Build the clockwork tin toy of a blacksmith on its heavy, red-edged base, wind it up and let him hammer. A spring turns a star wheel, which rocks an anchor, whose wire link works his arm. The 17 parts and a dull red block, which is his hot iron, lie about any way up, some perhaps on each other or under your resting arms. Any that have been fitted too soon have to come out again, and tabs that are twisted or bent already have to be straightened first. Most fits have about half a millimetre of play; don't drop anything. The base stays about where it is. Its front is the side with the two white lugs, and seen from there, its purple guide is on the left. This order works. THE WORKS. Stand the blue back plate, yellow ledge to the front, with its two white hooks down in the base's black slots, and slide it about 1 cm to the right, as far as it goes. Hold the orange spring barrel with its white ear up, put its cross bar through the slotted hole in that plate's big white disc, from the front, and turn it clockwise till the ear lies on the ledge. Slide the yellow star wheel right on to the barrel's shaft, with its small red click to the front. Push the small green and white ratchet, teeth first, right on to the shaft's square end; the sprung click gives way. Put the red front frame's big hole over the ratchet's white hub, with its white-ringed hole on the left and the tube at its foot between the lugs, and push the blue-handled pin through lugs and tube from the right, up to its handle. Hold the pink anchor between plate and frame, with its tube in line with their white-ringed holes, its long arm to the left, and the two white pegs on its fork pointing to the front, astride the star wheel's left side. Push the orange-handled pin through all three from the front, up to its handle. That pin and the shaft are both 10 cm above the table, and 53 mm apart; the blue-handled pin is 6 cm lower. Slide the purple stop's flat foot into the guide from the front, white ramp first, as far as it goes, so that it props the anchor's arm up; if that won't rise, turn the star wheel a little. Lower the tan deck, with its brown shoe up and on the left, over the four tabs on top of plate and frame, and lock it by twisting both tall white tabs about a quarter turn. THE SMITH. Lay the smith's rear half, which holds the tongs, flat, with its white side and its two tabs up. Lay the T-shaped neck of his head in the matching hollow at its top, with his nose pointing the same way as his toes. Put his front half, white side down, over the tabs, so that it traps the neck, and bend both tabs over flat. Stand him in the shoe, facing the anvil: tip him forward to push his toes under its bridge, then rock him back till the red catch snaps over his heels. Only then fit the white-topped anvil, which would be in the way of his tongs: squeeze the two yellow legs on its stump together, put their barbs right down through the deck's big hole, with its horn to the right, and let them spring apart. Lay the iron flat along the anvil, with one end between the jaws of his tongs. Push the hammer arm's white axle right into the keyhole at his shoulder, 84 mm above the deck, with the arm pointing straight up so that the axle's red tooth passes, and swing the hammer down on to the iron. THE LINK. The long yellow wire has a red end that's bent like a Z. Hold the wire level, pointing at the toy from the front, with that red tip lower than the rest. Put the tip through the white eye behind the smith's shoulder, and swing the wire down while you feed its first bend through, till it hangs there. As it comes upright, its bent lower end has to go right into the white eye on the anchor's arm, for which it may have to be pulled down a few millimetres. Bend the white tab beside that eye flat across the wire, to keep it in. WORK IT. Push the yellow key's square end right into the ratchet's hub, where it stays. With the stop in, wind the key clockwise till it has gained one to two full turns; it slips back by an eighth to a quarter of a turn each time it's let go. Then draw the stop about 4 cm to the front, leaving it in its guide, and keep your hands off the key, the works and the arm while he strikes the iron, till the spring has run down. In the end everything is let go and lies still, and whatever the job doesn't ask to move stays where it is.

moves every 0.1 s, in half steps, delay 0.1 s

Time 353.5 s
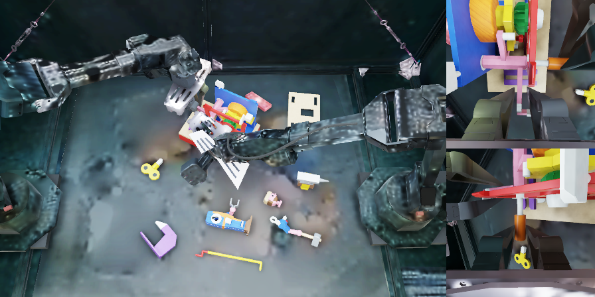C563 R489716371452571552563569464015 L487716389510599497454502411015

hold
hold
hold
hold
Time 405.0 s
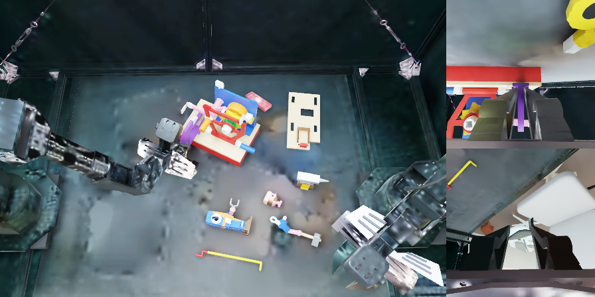C563 R554685278452577459566501425029 L480729372541553575412502547007

L504500513
L504500513
L506500514
L504500513
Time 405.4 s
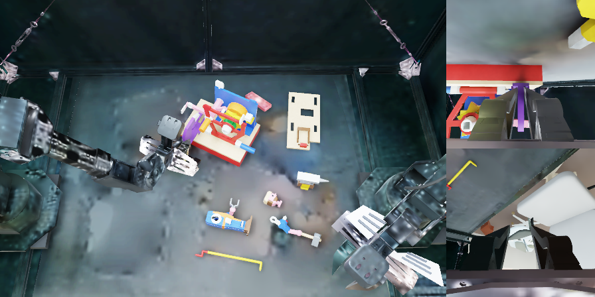C563 R554685278452577459566501425029 L481729374541552575412503547007

L504500513
L507500513
L504500513
L501500507
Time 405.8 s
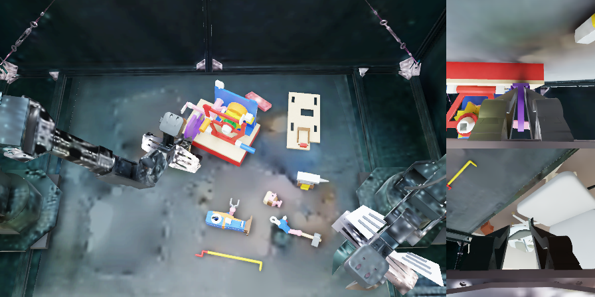C563 R554685278452577459566501425029 L483729377541552575412503546007

hold
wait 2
L501500507
L504498513
L504498516
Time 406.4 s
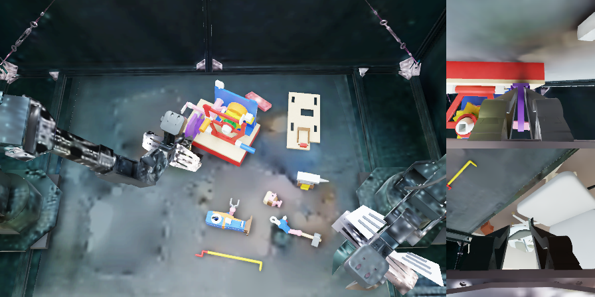C563 R554685278452577459566501425029 L483729377541552575412503547007

L503498517
L504498518
L504498518
L501498513
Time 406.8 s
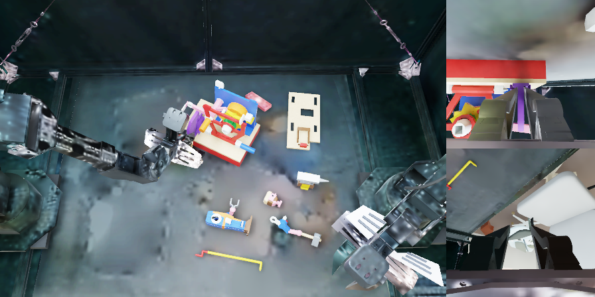C563 R554685278452577459566501425029 L484729380542552575412503547007

L499496510
L497498508
L497498506
L497498506
L497498506
L497498506
L499498504
L499498504
L499498504
L499498504
L499498504
L499498504
L501498507
L503498511
L504498513
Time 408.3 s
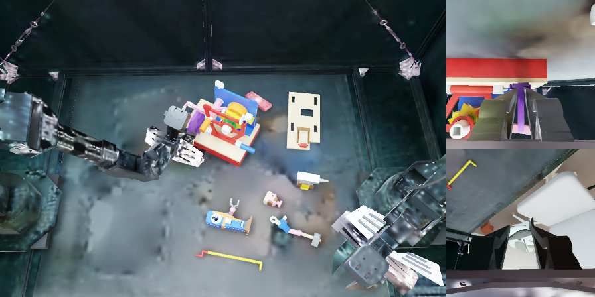C563 R554685278452577459566501425029 L485729381542552575412502547007

L503498514
L501498513
L501498510
L501498510
L501498510
L501498510
L501498510
L501498510
L501498510
L501498510
L501498510
L501498510
L501498510
L501498510
L500500506500500500514
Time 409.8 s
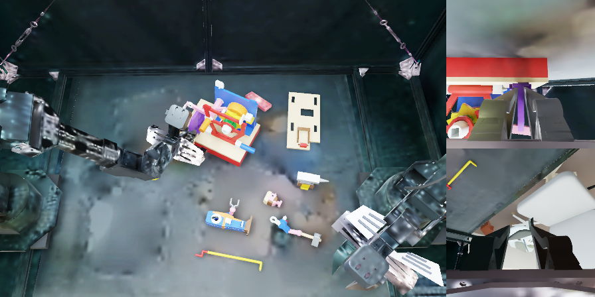C563 R554685278452577459566501425029 L485729381541552575412502547007

L500500500500500500510
L499502499500500500506
L499502501500500500507
L499502501500500500507
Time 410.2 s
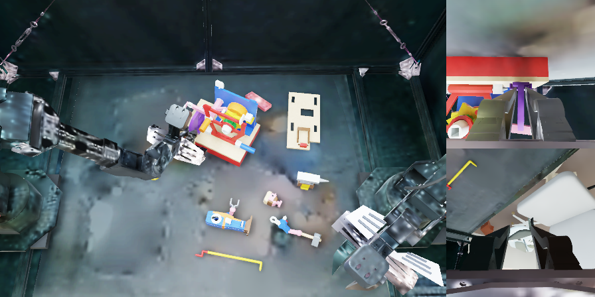C563 R554685278452577459566501425029 L485729382542552575412502547010

L499502499500500500507
R474500517511500500491 L489490483500500500507
R450496535520500500491 L480480469500498500507
R433494546523502500495 L475472455500500500506
R430492552523502497500 L495462443497510494500
R433492555523500497500 L512454441493518490500
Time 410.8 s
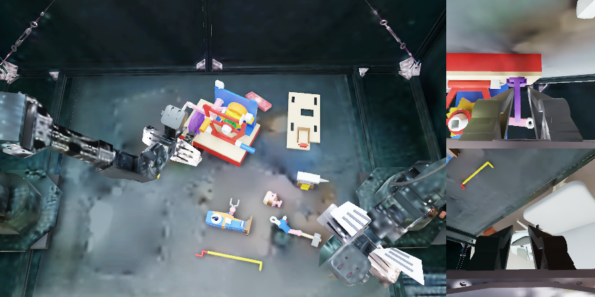C563 R547685284453582467567509427021 L483726379540551576411502545018

R436490555521500496500 L523454441490524487500
R439492558520500494500 L534456441489530486500
R440494562518500493500 L543458441489534483500
R444494560518500493500 L544460442489534483500
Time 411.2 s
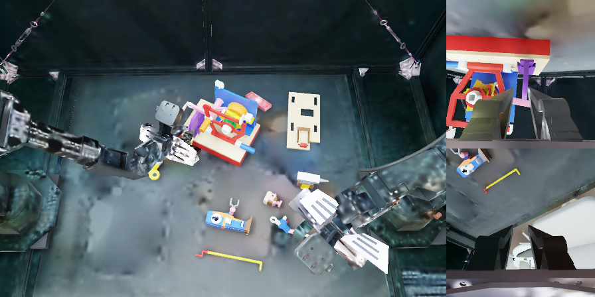C563 R536685293456587478569517430021 L485718375550551570416511553018

R447494566517500492500 L541456445487534484500
R450494569516498493500 L537454444489534486500
R451496570514500492500 L534454444489534486500
R456496572513500490500 L529456441489536489500
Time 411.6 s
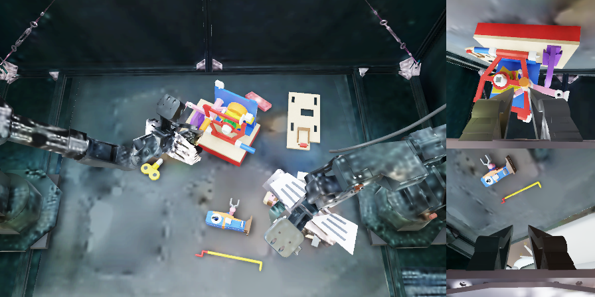C563 R527686304461591488571521433021 L491710371565549558426522564018

R460496573513498490500 L523454438490536490500
R463496576511498489500 L520454438490536493500
R467496578510498490500 L513454434492538494500
R470498580509498489500 L506454432492538497500
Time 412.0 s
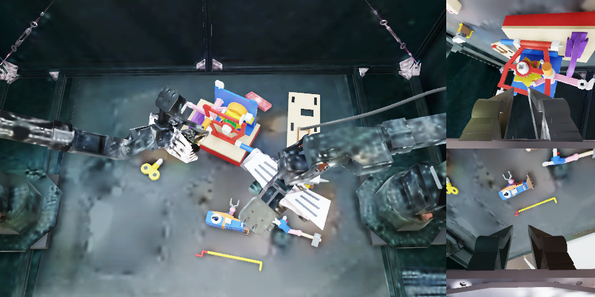C563 R520686317469595494575521437021 L494702365577547544439530574018

R473498580509498489500 L502456434493538499500
R477498582506498489500 L491458433493538501500
R481496580506496489500 L481460432494538506500
R484498580504498490500 L475462435496538507500
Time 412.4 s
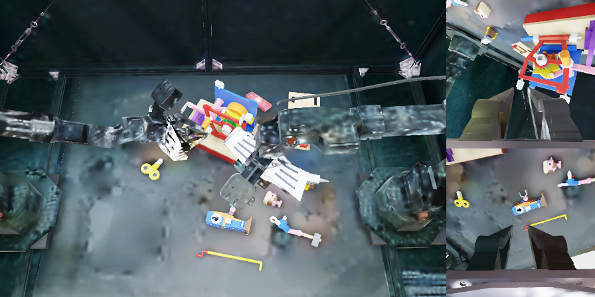C563 R515688330476597498578518441021 L493693359584547528454534582018

R488500582503498489500 L464468437497536511500
R491498585503496489500 L461478443498532513500
R495496558501498493500 L464488454503524517500
R497496554500500494500 L459492456508526520500
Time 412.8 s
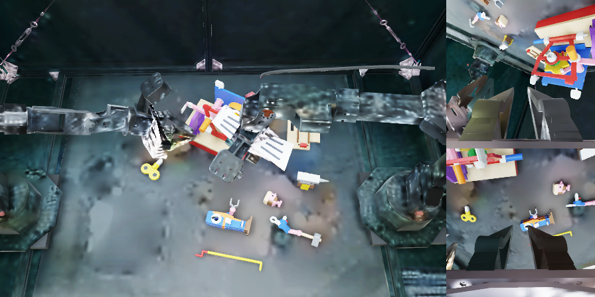C563 R513690344484599500581513443021 L487686354585550513466535587018

R498496561501496493500 L444494466513526524500
R504500581499496490500 L428492473510522527500
R506500586499498490500 L424498477508518528500
R508500585499498490500 L420504484508512531500
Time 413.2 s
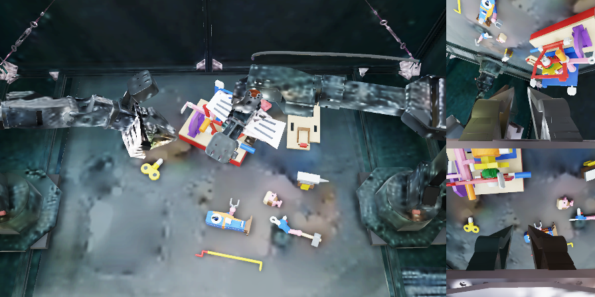C563 R512691355490600500584508446021 L477684352580560508471525592018

R508498579497496491500 L418508491508506531500
R511498574497498491500 L421512497510504530500
R511496554497500494500 L445512492508504523500
R508490528 L456514493506502520500
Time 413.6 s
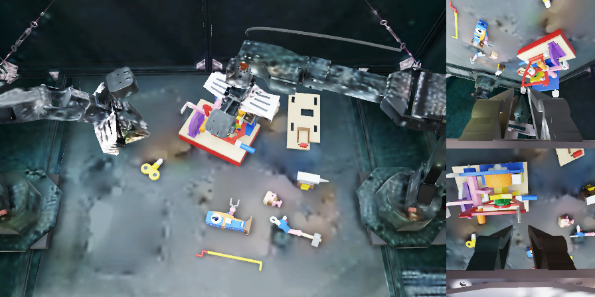C563 R514693368497600498585501448021 L464682354570570512469515594018

R503486509 L462514493504502518500
R501486501 L463512494503502517500
R503486503 L468514493501502516500
R504486501 L475514491500502514500
